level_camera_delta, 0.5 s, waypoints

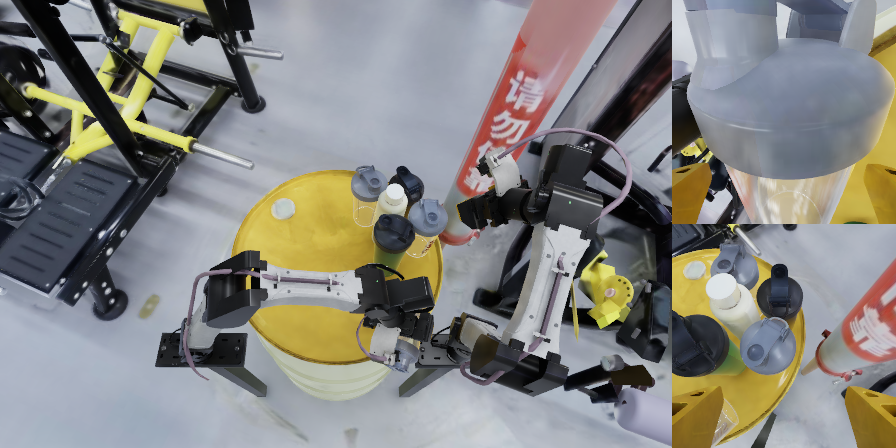R 287 661 431, -36 72 59, 86 2 50, 73. L 151 902 233, 36 93 -7, -88 37 31, 93. Camera 986, 0 87 49, 100 0 0

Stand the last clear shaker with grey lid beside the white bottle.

R500500500500500500501 L503512499500499501501
